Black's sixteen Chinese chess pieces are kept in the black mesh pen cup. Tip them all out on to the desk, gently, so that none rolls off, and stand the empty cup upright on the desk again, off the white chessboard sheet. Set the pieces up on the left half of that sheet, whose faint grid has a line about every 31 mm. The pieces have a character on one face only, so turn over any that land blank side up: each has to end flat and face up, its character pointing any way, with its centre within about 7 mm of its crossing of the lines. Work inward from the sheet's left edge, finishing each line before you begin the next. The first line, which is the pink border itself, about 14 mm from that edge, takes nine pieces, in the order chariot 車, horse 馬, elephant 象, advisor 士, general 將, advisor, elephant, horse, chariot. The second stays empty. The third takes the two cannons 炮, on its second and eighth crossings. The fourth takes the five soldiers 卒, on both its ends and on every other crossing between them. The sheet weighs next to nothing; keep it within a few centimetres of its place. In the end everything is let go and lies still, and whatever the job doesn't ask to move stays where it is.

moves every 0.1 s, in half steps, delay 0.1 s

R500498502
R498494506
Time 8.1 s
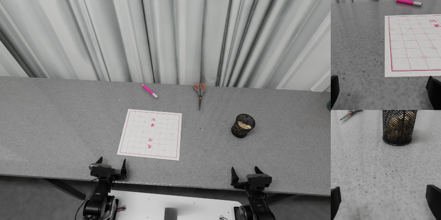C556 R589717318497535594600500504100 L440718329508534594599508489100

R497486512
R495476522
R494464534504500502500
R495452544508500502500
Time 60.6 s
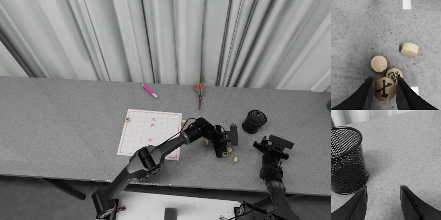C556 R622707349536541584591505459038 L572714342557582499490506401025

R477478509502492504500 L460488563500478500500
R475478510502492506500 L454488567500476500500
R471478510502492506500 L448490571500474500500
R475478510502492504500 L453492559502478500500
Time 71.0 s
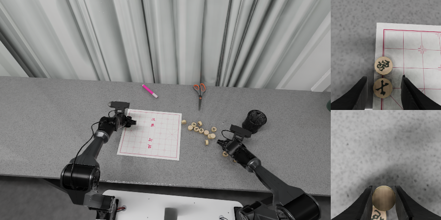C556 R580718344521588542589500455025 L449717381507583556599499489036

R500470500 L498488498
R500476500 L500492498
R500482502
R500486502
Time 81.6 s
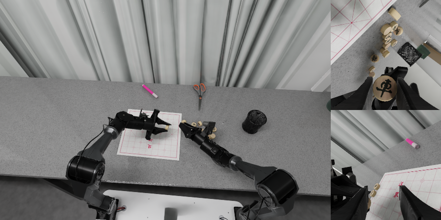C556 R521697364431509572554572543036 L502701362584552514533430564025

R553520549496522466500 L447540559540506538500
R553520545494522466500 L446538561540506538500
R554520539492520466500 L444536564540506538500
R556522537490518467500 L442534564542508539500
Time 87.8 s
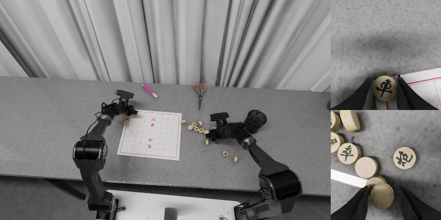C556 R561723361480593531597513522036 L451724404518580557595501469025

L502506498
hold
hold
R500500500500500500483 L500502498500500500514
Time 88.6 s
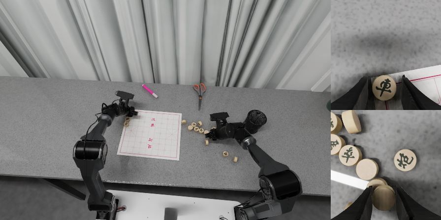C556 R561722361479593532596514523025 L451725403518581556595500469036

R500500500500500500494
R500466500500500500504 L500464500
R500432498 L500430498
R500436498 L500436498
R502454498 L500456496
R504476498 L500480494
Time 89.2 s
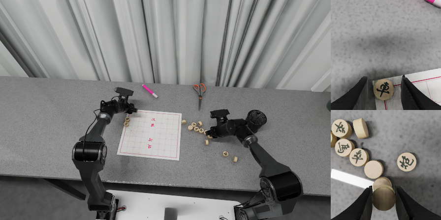C556 R560717362478593531596514524025 L451719404519581556595500469036

R504484498 L500490494
R504484500 L498490496
R504486500 L498488496
R502490500 L500490498
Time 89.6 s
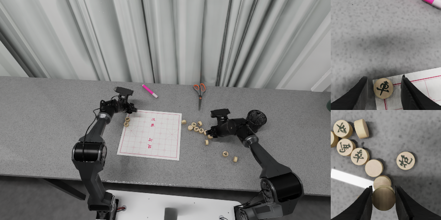C556 R560715361479593531596514523025 L451718403519581556595500469036

R502494500 L500492500
L500496500
hold
hold
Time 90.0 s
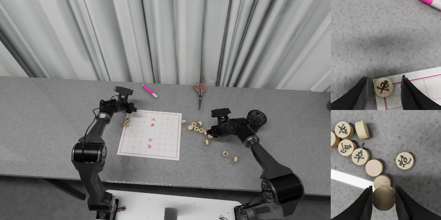C556 R560714361479593531596514523025 L451717403518581556595500469036

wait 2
R503500520510510499500 L513500487493492486505
R509500542520518501500 L526502474486486475505
R510498558528524502500 L538504464480480465500
R508500562532524504500 L543508457475476459500
R502500560532522506500 L549508455473476458500
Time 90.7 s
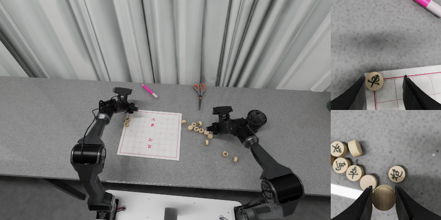C556 R562713367482589543598512515025 L454716400523582553597488477041

R498500560533520508500 L553508455473478458500
R490494559535518512500 L553506453473478458500
R483490557537514514500 L555506453471478458500
R475484554537510518500 L555504451469480458500
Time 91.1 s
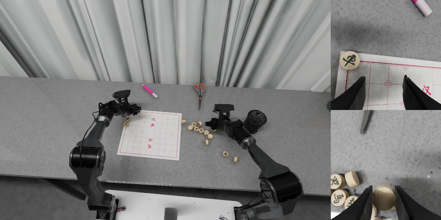C556 R561712376485579560599515505025 L461715394533582547594465494041

R469480550537506520500 L555504451469480458500
R461476544538502524500 L557502448467480458500
R452472539536498526500 L557500448465482458500
R440466532536492530500 L559498446463482458500
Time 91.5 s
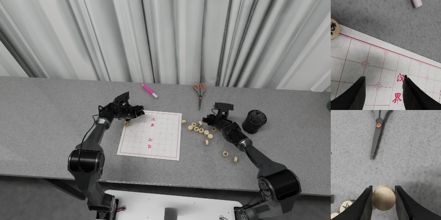C556 R557709383481565573597525502025 L467713388544579542584447511041

R429462526536486534500 L559498446463484458500
R425462517534484536500 L559496444461484458500
R424462509530480538500 L559494444461484458500
R424464497524476539500 L559492444459486456500
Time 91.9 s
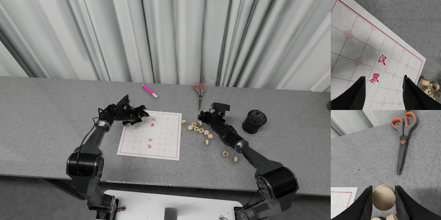C556 R548705386469549582591541510025 L474711382555576536570435529041

R419464489522474539500 L559490444459486456500
R419466479518472537500 L559488442457488457500
R420466473516470537500 L561486442457488457500
R422468465512468537500 L558482440455490457500
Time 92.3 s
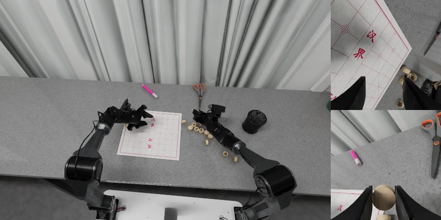C556 R538701385453534581580556523025 L481707376565569532553429547041

R421468459510466537500 L558480440455492455500
R425470452506466538500 L556476440453492455500
R427472448502466538500 L556474440453494455500
R430474444500464538500 L556472440451496455500
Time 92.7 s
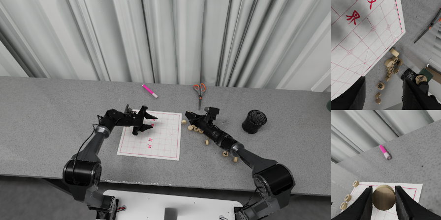C556 R527698379436523574565568535025 L487703369574561527534431564041

R434476440498464536500 L554470441451496455500
R438476436496464536500 L553466441451498453500
R442478433494464534500 L551464441451498453500
R459480450496474526500 L541474453462502464500
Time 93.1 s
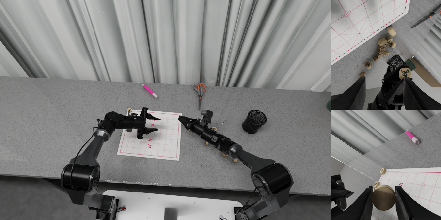C556 R518696371422513561546578542025 L492697363583551522516439578041

R467482454495476524500 L537474456462504466500
R471482456495476524500 L535474456464506466500
R471484454493476524500 L535474454462506464500
R478486465495482518500 L532480462470508470500
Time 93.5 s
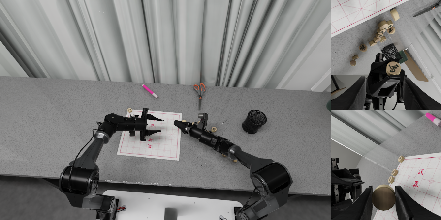C556 R512695364414508551533584543025 L495693359588544520506449586041

R482486469497486516500 L528488470477508477500
R486486471497486516500 L527494476483508481500
R486486471497486516500 L527498478483510483500
R486486473497486516500 L525500480485508485500
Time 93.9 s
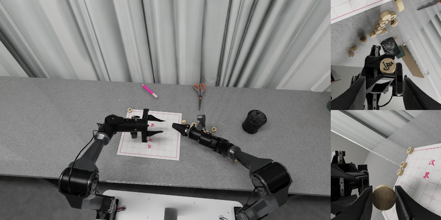C556 R510695361411505545527587542025 L497692357590541518504453588041

R486486475497488516500 L525500482485508485500
R488486475495488516500 L523502485485508485500
R488488475495488516500 L523502487485506485500
R491488481497490514500 L521502487485506485500
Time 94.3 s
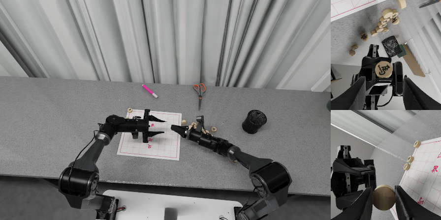C556 R508694358409503541521589541025 L498691357590540517504453588041

R495490486499494512500 L519502487485506485500
R497490490501496512500 L517504487485506485500
R498490492501498510500 L517504487485508487500
R498488492501498510500 L517502487485508487500
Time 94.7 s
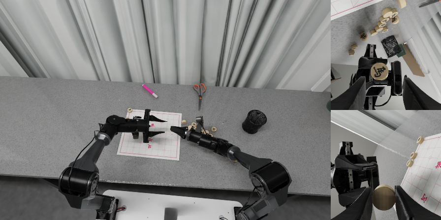C556 R508694356408503538519589541025 L499691357590540518503453588041

R498488494501498510500 L515502487487508489500
R500488496501498510500 L511502489491506491500
R500492500500500506500 L508502492494504494500
L504500496
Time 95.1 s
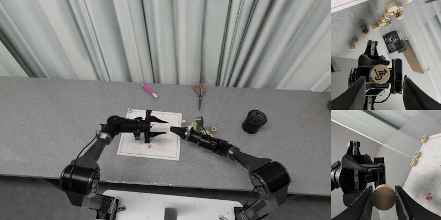C556 R507693355407499537516590541025 L501692356592536514503457590041

hold
hold
hold
hold
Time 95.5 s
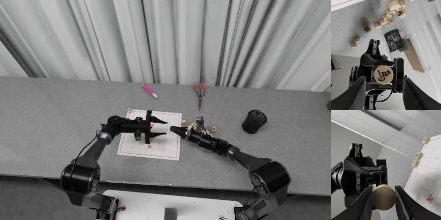C556 R507692356407499538515590541025 L501692355593535513504458591041

L514504501
L544514503
L554518505
L535512510
L513502513504496500500
